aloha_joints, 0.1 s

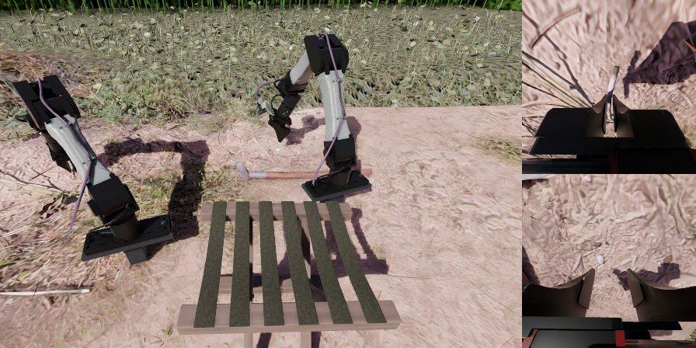R joints -1 120 76 -33 -24 -72, 415 -282 68, 22 41 -89, 95 -31 9, 65. L joints 27 144 111 -34 4 12, 478 549 41, 38 11 -92, 24 -97 -2, 10. Camera -545 139 623, 76 -27 -59, -33 -94 0
[0.470, 2.507, 1.933, -0.597, 0.072, 0.215, 0.12, -0.026, 2.091, 1.322, -0.573, -0.422, -1.250, 0.74]

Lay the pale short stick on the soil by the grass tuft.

[0.475, 2.583, 1.945, -0.485, 0.106, 0.242, 0.00, -0.013, 2.155, 1.355, -0.560, -0.459, -1.295, 0.74]
